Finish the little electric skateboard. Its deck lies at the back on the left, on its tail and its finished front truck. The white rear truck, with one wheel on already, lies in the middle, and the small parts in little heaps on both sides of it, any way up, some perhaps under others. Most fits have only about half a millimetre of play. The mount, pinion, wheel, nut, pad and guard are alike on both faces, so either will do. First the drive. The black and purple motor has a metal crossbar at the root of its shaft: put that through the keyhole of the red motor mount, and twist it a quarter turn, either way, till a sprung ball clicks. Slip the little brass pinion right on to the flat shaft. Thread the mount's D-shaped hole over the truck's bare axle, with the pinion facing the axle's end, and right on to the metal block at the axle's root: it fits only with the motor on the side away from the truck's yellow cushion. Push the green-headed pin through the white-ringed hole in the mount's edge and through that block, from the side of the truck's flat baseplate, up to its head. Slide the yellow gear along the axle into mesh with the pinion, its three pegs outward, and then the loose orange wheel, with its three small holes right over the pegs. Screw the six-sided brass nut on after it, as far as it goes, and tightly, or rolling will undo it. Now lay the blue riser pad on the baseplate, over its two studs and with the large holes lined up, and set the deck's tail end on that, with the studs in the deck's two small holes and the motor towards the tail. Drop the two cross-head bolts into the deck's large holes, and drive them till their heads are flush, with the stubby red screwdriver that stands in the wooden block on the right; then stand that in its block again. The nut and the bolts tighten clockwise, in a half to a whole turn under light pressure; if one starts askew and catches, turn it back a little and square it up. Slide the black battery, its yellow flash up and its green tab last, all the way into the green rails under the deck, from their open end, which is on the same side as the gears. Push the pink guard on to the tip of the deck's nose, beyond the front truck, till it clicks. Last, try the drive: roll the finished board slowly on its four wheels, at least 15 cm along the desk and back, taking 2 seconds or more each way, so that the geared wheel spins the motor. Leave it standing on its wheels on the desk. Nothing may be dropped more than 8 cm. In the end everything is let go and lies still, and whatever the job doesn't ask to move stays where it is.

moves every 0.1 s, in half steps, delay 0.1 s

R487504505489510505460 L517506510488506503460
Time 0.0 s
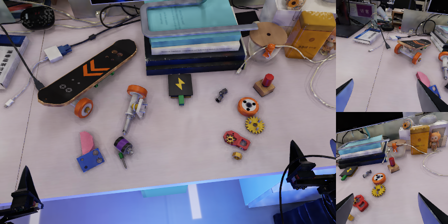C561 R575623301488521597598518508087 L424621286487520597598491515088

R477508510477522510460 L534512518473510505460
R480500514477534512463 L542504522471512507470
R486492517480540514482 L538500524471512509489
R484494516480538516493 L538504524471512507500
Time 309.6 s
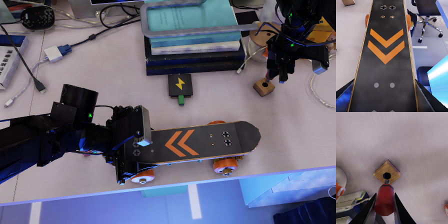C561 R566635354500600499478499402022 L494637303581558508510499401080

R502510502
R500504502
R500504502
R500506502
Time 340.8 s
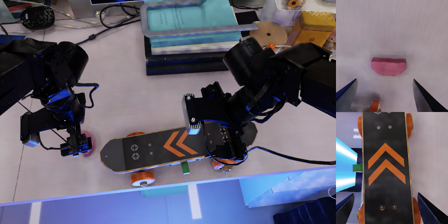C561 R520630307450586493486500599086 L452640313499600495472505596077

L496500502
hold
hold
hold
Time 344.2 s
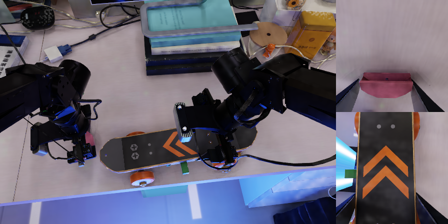C561 R517636307450586492481499598080 L453651313503600499475502597069

L494498501
L498498502
L502498502
L504498502
L506498503
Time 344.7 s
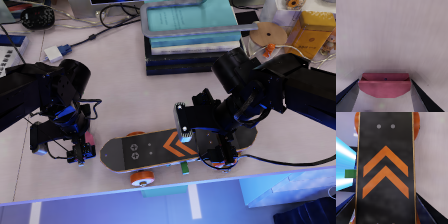C561 R517636307450586492481499598080 L453651313502600500475501597069

L502500500500500500460
L502502498498500502460
L500502498498500502460
L500502498498500500460
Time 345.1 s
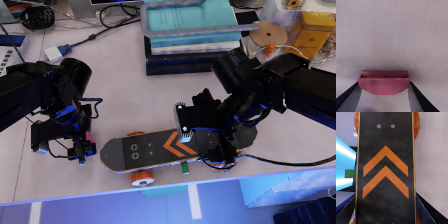C561 R517636307450586492481499598080 L453650314502600500476501597062

L500502498500500500460
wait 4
L490466497
L481428494
L486396482497508508490
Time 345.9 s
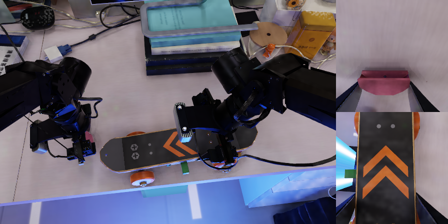C561 R517636307451587492481499598080 L452645313502600499476501597062

L497388470496516516490
L509416453492524523490
L512442443489528529490
L504472462488560519490
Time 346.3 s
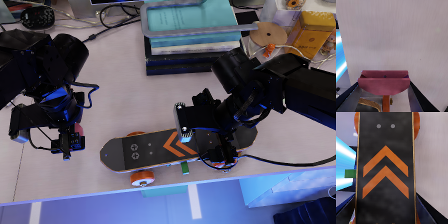C561 R517636307451587492481499598080 L454629306489599496488502599062

L495486485489590507490
L492492501488606499490
L494492503486612497490
L498494504486616497490
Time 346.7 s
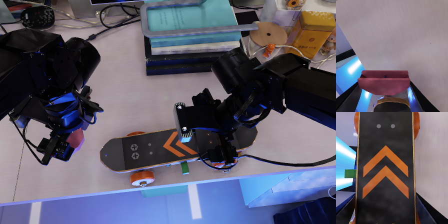C561 R517636307451587492481499598080 L454628304486599496546510588062

L498494504486616497490
L500496504486616497490
L500496504486616497490
L500496504486616497490
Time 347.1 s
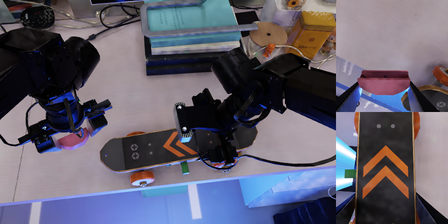C561 R517636307451587492481499598080 L453628303487599496592514536062

L500496504486616497490
L500496504484616496490
L500496504484616496490
L500498504486616497490
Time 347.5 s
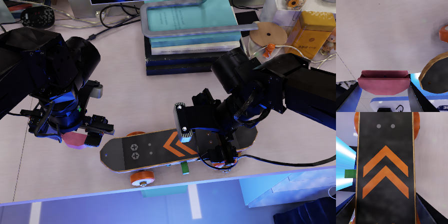C561 R517636307451587492481499598080 L453628303487599495593510465062

L500498502486616497490
L500498504486616497490
L502496504486616497490
L507498487487584505490
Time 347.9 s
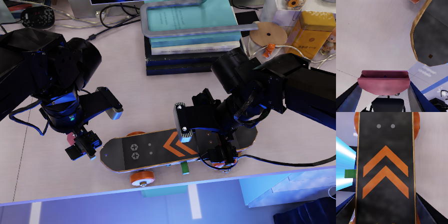C561 R517636307451587492481499598080 L452628303486599494548501412062

L511500473491552513490
L511500469494528515490
L510500479497516514490
L509502487499510510490
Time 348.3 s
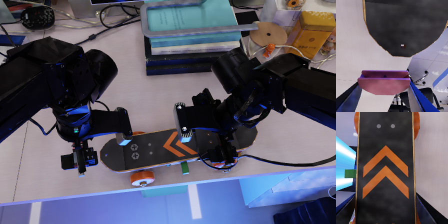C561 R517636307451587492481499598080 L455629298477597494524499403062

L509506491499508508490
L509508493499506506490
L511508493499504506490
L511506495500504504490
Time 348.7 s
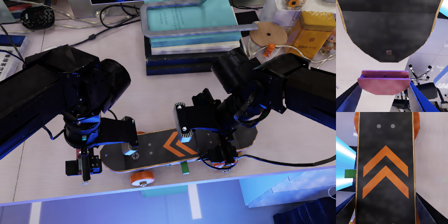C561 R517636307451587492481499598080 L456630296472596494519499402062

L511506495499504506490
L506504497
hold
hold
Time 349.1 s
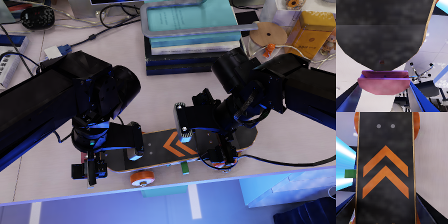C561 R517636307451587492481499598080 L458631295470595494517499402062

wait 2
L504500500502498498490
L510502501
L514502501504498496490
L512502501
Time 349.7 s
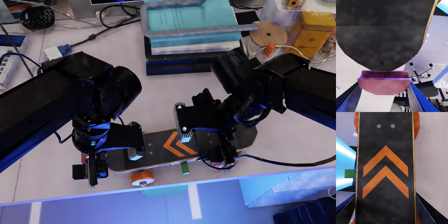C561 R517636307451587492481499598080 L459631295470595495518500402062

L508500501
L504498500
L504498500
hold
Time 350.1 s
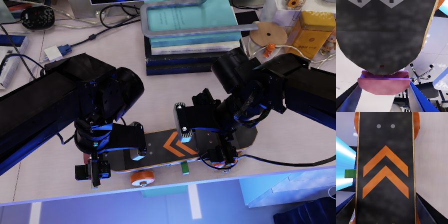C561 R517636307451587492481499598080 L459631295471595495519501402062

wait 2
L506498503500500496490
L508496503501502494490
L510498505
L512500505
L515502506
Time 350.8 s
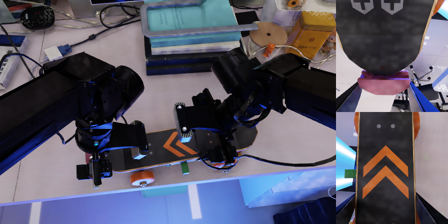C561 R517636307451587492481499598080 L461631296473596496519501402062

L518504504
L516504502
L522506502
L526506503499500494490
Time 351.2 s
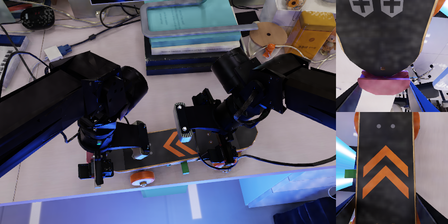C561 R517636307451587492481499598080 L461631296470595495518501402062

L524506503499500494490
L520502502501500492490
L514500501
L514502501
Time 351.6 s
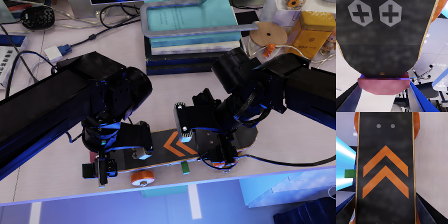C561 R517636307451587492482499598080 L462632296470595495518500402062

L514502501
L514500501
L514500501
L510500501
L504498500
L502498500
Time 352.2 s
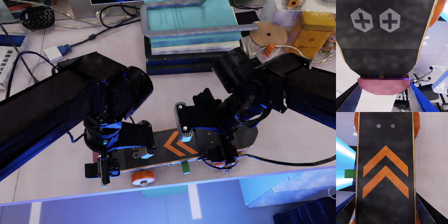C561 R517636307451587492482499598080 L464632296473596495518500402062

hold
L504500502
L503500506498502498490
R494500499 L509502507
R490500497 L515504506
R490500497 L514504503
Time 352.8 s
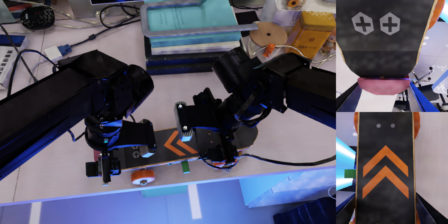C561 R517636307451587493483498598080 L464632297473596495518500402062

R485500494 L518504502
R481500494 L524506504
R481500494 L524506503
R483500494 L524506501501500494490
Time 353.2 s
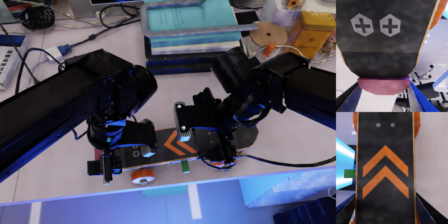C561 R517636308453588494484498599080 L464632298470595495517500401062

R483500494499496506490 L524504499499500492490
R483500494499496506490 L524504501499500490490
R483500494499496506490 L524504501499500490490
R483500494499496506490 L524506501499500490490
